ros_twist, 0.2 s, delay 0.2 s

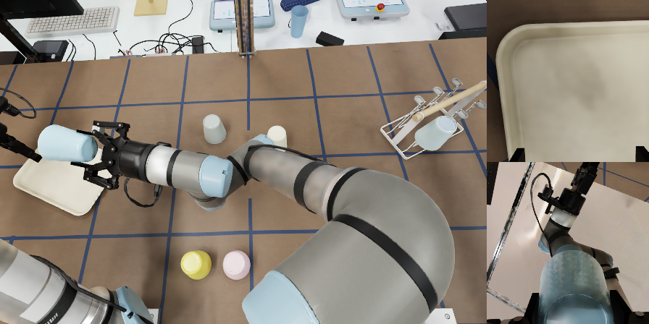R 443 341 323, 26 97 0, -88 23 -42, 63. L 562 683 66, -10 -20 -97, -43 -87 22, 87. Camera 181 -22 795, 42 4 -91, -2 -100 -5

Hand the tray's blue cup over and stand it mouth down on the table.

right_twist: {linear: {x: 0.000, y: 0.000, z: 0.000}, angular: {x: 0.00, y: 0.00, z: 0.00}}
right_gripper: {position: 0.022}
left_twist: {linear: {x: 0.014, y: 0.029, z: 0.004}, angular: {x: 0.11, y: -0.06, z: 0.05}}
left_gripper: {position: 0.088}
